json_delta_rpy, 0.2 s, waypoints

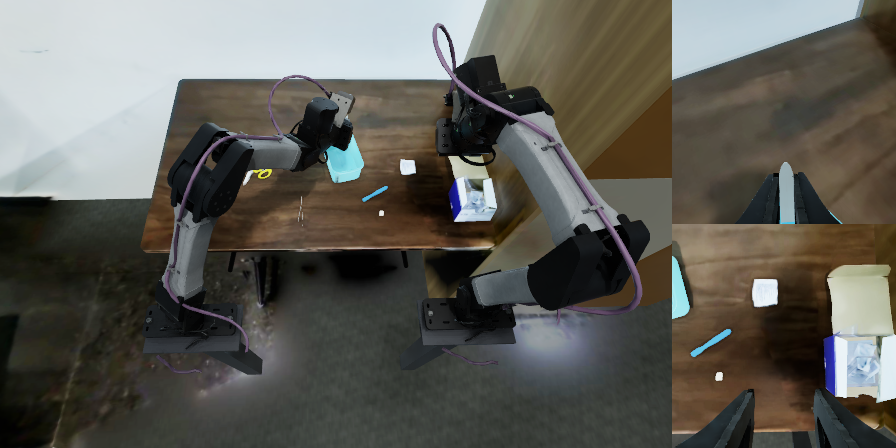R 305 -261 254, 47 -1 -88, -3 -100 0, 30. L 492 -47 128, 78 -46 -44, -51 -86 0, 7. Camera -197 1 867, 46 -2 -89, -3 -100 1

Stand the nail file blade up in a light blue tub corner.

{"right": {"position": {"x": 0.1, "y": 0.0, "z": 0.0}, "grip": 0.35}, "left": {"position": {"x": 3.7, "y": -5.7, "z": -16.1}, "rotation": {"roll": -0.4, "pitch": -0.5, "yaw": 0.0}, "grip": 0.02}}
